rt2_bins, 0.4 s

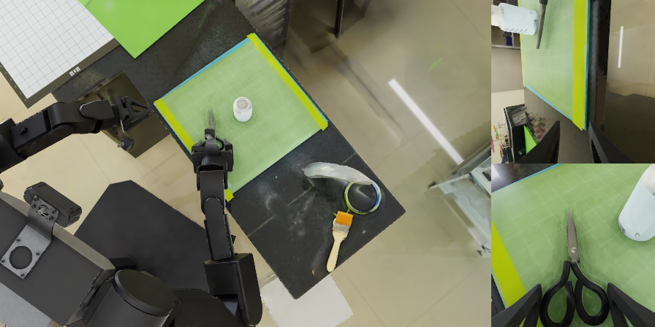R 404 -82 32, 59 44 -68, 58 -81 -1, 61. L 377 121 42, 65 -52 -55, -54 19 -82, 27. Camera 210 -319 1288, 15 10 -98, 54 -84 0

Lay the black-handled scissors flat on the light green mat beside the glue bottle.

0 129 129 123 128 128 128 139 128 128 128 128 128 128 184
